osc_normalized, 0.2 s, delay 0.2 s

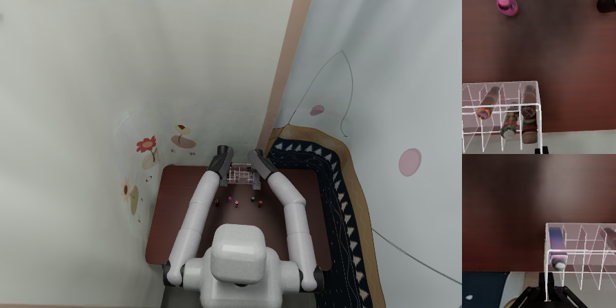R 609 -82 74, 21 0 -98, 0 100 0, 2. L 636 92 80, 26 0 -97, 0 100 0, 2. Camera -82 31 1380, 53 2 -85, 4 -100 0

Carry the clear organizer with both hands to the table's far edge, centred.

[0.005, -0.001, 0.001, -0.003, 0.000, -0.009, 0.29, -0.003, 0.000, 0.000, -0.002, -0.005, 0.000, 0.28]
